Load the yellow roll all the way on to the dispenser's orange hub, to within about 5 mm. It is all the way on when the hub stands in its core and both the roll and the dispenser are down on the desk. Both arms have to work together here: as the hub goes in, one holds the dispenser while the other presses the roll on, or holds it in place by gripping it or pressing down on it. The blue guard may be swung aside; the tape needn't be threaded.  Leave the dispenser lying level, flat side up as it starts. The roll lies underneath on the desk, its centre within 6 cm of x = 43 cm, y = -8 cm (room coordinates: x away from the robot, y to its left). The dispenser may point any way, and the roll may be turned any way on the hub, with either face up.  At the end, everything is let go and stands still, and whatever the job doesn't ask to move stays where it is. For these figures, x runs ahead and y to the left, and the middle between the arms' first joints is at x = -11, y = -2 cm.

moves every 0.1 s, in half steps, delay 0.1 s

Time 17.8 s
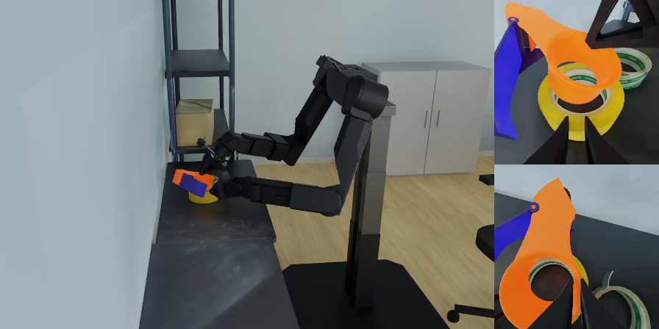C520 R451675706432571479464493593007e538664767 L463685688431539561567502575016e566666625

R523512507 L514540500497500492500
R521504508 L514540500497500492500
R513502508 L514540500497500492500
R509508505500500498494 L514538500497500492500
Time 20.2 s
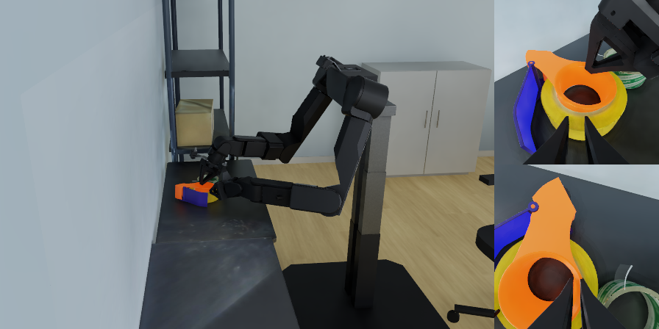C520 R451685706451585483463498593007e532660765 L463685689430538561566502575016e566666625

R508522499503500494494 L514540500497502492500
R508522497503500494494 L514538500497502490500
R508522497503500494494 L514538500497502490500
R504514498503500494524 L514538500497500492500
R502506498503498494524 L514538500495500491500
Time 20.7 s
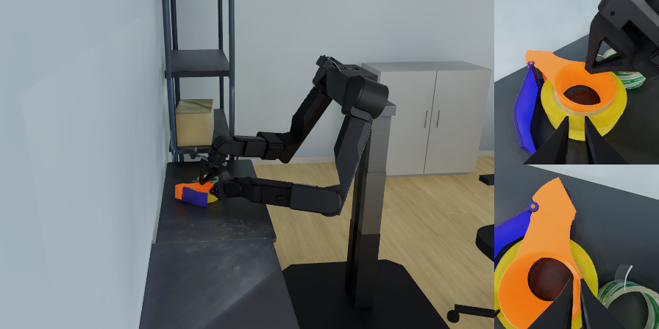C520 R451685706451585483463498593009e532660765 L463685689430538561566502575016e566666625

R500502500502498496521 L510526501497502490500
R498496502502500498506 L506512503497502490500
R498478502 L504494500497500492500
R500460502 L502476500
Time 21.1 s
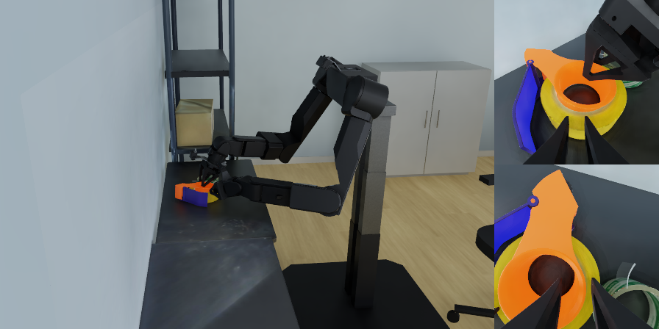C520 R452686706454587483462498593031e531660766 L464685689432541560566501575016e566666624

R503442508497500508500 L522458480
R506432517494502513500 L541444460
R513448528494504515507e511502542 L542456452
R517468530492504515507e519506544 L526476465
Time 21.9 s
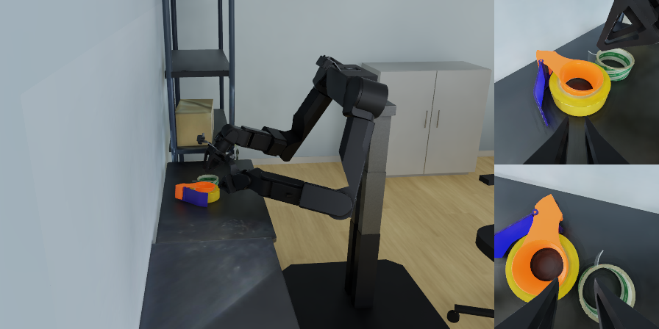C520 R456673713444580480465499594038e534661774 L472676681432543560567500575016e573666618

R508492515497502506500 L503498494
R510494517498502504500 L500498496
R508492517497502506500 L500498496
R508492517497502506500e509498525 L500496496
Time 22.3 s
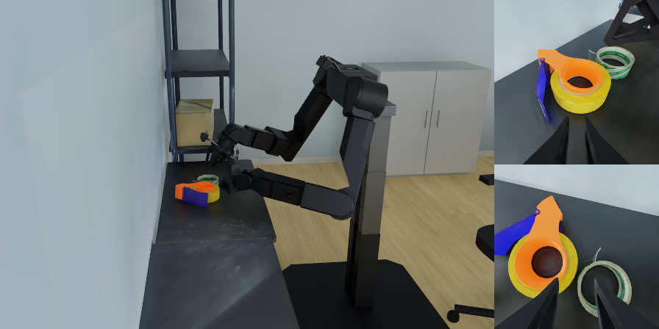C520 R457671714441578479465499594038e537661777 L473676681432543560567501575016e574665618

R505496513e504496519 L500496496
R503500506 L500498496
R503500494 L500498496
R505500494 L500498496
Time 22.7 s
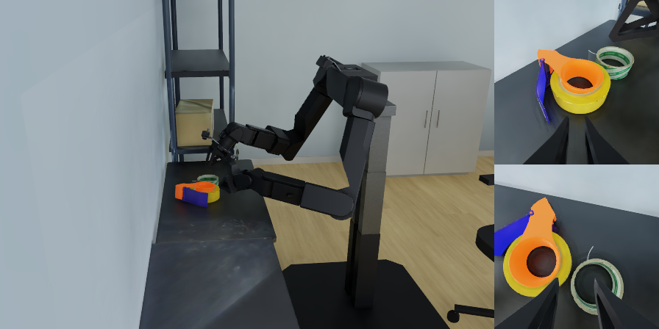C520 R457670717439576479467499594038e537661779 L473676681432543560567501575016e574665618

R505500494 L500498496
R505500494 L500498496
R505500494 L500498496
R505500494 L498500496
R502500496
R502500496
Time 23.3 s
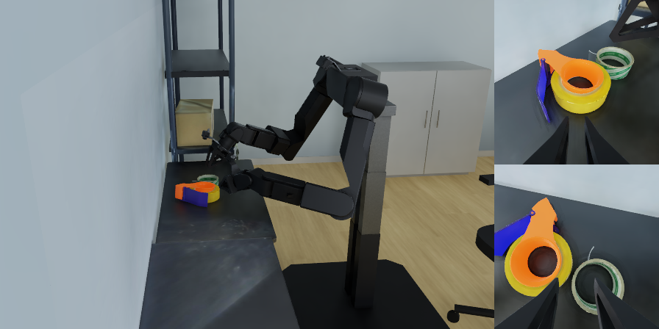C520 R457670717439576479466499594038e537661779 L473676680432542560566500575016e574665617

hold
hold
hold
hold
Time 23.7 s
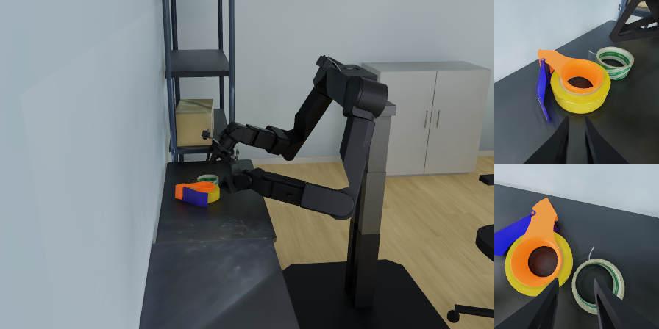C520 R458670717439576479466499594038e537661779 L473676681432542560567500575016e574665617

hold
hold
hold
hold
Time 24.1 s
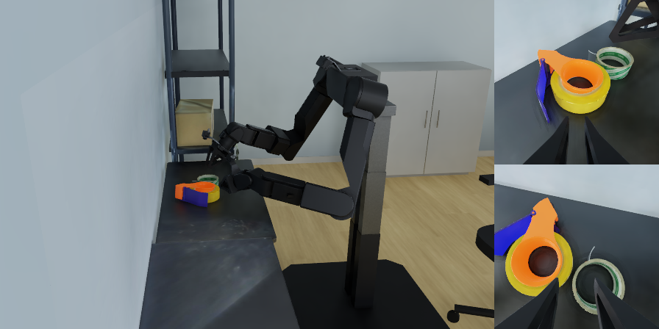C520 R458670717439576479466499594038e537661779 L473676681432542560567500575016e574665617

hold
hold
hold
hold
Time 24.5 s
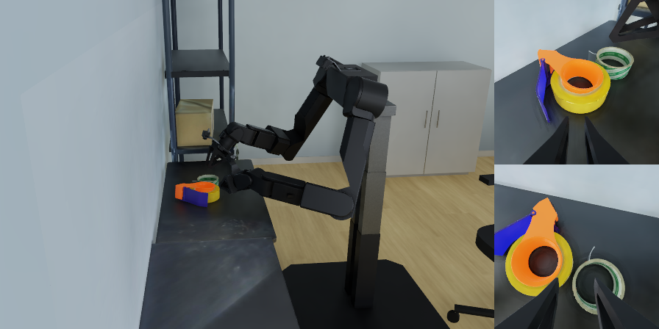C520 R458670717439576479466499594038e537661779 L473676681432542560567500575016e574665617

done
